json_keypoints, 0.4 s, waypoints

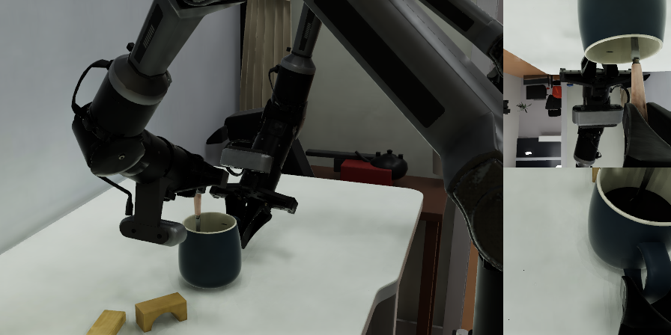R 367 -121 36, 12 71 -70, 98 -18 -1, 15. L 390 -29 151, -4 -85 -52, 100 -7 2, 11. Camera 45 715 439, 32 -90 -31, -94 -33 0
{"right": {"points": [352.6, -206.0, 119.9, 350.2, -118.1, 36.3, 384.7, -124.4, 36.2]}, "left": {"points": [394.9, 73.9, 213.0, 405.1, -29.6, 151.2, 374.1, -27.6, 150.5]}}

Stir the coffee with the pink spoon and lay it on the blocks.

{"right": {"points": [352.7, -205.9, 120.0, 357.7, -119.5, 36.3, 377.4, -123.0, 36.2]}, "left": {"points": [405.1, 44.6, 215.1, 406.1, -58.9, 153.5, 386.2, -57.0, 153.3]}}
